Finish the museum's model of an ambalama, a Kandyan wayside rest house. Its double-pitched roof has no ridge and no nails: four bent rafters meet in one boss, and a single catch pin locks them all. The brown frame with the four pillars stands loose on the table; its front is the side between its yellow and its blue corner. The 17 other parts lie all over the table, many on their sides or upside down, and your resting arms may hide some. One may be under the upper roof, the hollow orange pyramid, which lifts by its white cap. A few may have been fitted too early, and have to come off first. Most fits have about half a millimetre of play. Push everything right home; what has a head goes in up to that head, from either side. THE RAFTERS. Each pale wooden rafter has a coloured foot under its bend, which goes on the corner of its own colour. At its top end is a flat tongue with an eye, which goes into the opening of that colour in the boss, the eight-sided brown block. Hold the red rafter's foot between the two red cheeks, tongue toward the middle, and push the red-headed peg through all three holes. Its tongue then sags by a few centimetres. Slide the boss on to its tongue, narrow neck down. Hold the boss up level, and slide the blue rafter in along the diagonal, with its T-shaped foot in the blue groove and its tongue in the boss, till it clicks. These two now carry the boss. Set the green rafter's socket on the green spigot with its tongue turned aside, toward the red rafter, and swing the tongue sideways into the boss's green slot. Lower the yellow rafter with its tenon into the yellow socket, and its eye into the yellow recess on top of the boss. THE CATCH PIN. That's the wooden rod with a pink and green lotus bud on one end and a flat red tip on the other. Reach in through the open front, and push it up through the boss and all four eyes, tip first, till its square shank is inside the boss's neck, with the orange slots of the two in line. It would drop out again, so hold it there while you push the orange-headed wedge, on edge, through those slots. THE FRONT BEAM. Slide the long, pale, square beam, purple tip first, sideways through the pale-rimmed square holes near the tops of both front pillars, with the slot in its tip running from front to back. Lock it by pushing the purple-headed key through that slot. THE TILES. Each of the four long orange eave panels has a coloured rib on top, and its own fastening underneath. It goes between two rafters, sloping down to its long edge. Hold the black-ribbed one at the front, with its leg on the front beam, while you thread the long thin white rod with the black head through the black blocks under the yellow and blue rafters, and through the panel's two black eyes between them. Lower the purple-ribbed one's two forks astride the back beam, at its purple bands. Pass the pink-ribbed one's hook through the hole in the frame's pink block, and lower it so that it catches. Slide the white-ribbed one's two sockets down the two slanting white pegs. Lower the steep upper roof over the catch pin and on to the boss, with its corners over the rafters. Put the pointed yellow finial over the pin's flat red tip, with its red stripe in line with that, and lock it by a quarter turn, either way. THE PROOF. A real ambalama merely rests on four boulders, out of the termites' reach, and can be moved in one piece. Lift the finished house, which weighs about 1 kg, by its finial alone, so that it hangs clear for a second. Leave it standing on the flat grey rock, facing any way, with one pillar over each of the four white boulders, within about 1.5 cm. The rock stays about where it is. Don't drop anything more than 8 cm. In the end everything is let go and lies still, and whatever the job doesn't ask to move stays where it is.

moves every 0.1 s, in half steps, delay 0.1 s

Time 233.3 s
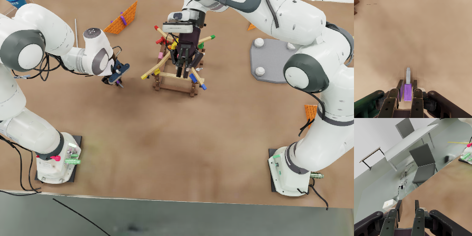C569 R507713370483545412421547539027e600652351 L429798408510599492433501426017e390639355

L500502500500500500487
L500502500500500500487
L500502500500500500487
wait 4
L500492500
L500482500
L500460500
L499446498
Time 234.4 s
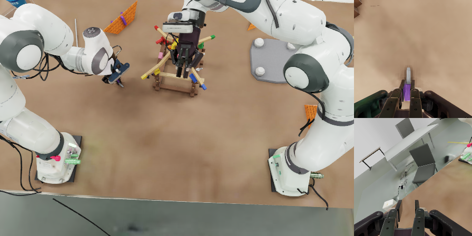C569 R507713370483545412421547539027e600652351 L430796408511599492433501426013e388638353

L499436498
L497436497
L497462497
L497488497
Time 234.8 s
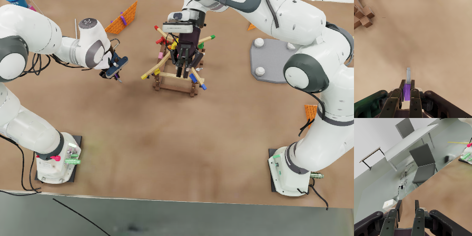C569 R507713370483545412421547539027e600652351 L430784408511599492433501426013e383634344

L499506498
hold
hold
hold
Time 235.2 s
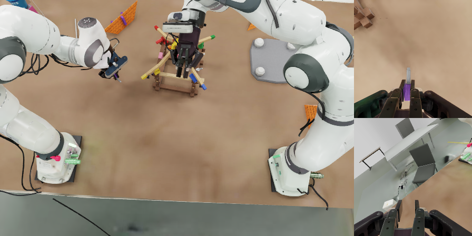C569 R507713370483545412421547539027e600652351 L429784408511599492433501426013e382633343

hold
hold
hold
R499506493
R499510486
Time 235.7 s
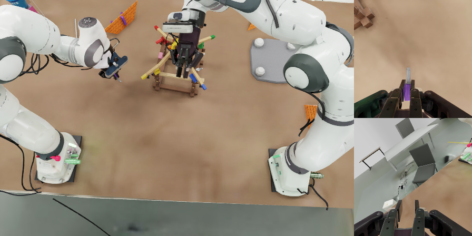C569 R507713370483545412421547539027e600652351 L429784408510599492433501426013e382633343

R495516475
R495516468
R496512473
R496508480
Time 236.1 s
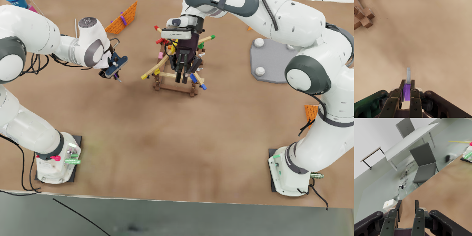C569 R506716365484545412421547539027e600651349 L429784408510599492433501426013e382633343

R499502493
hold
L511486491503504500490
L522472482506510498490
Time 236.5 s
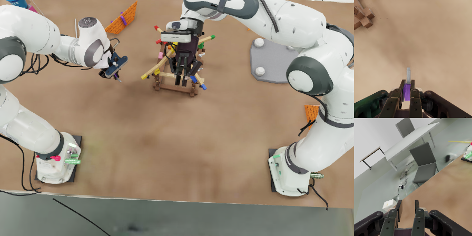C569 R506717363484545412421547539027e600650348 L429784408510599492433501426013e382633343

L542446463512516495490
L553432451516522494490
L564424442521526493490
L564428442521526493490
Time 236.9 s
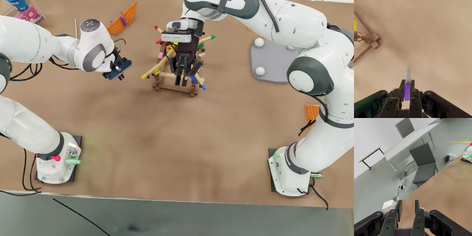C569 R506717363483545412421547539027e600650348 L440771401513599500423510437013e377630330

L562432444519526492490
L564434445519526492490
L567436443521528491490
L568440441521528491490
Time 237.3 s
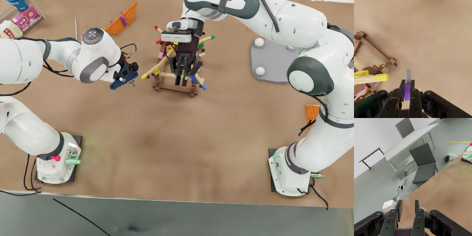C569 R506717363483545412421547539027e600650348 L454756389520597511413523457013e368630315

L570444440521528491490
L571444442521528491490
L574448439522530489490
L574450439522530489490
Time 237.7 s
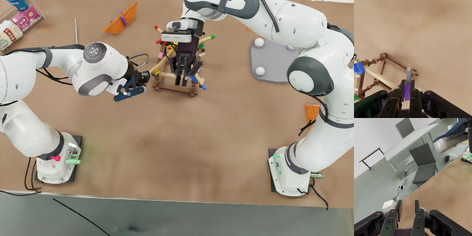C569 R506717363483545412421547539027e600650348 L470743376531593521408534482013e361631306

L576456438522532489490
L579456438521532488490
L582462436523532487490
L582468436523534487490
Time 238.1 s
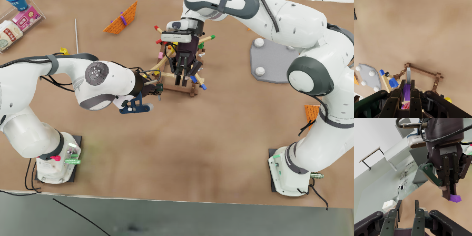C569 R506717363483545412421547539027e600650348 L487733362544586527410543511013e360632304

L574480445520530489490
L564484455515524490490
L546490470512516493490
L533494478509512495490
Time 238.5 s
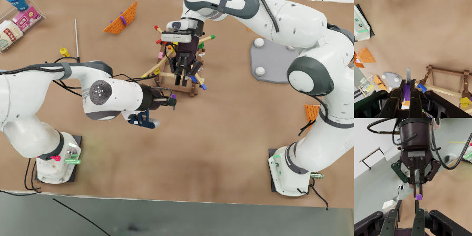C569 R506717363483545412421547539027e600650348 L501728350556578527419546535013e364632304

L515498493504506499490
L506500498
hold
hold
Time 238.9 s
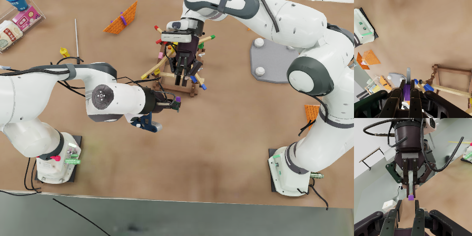C569 R506717363483545412421547539027e600650347 L504727348558577527421546540013e366631304

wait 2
R494510484
R492520468
R493518472
R495512478
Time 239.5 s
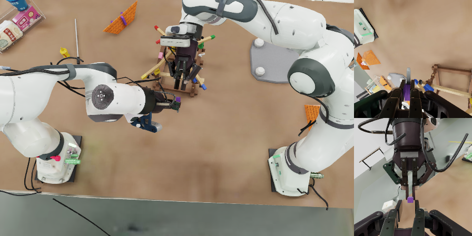C569 R505719359483545412421547539027e600649346 L504727348558577527421546540013e366631304

R496508483
R496512480
R495512481
R497506487
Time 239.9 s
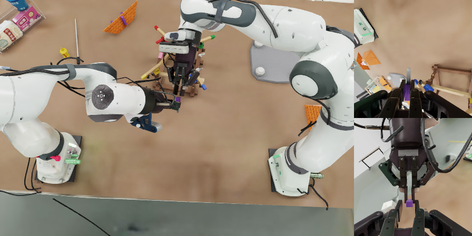C569 R504722355483545412421547539027e600648344 L504727348558577527421546540013e366631304

R497506487
R497506487
R498504491
R498504491
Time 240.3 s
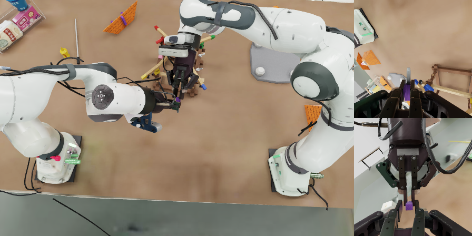C569 R504723353483545412421547539027e600647343 L504727348558577527421546540013e366631304

R497504490
R497504490
R499502496501500502472
R500498500498500501472
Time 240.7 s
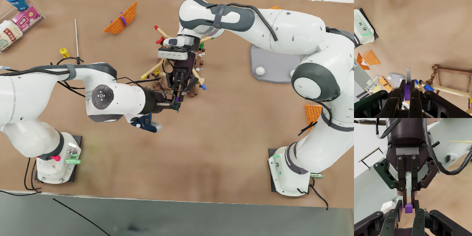C569 R503724351483545413421546540026e600647343 L504727348558577527421546540013e366631304

R500498500498500501475
R500500500500500500485
R500500500500498500486
R500500500500498500486
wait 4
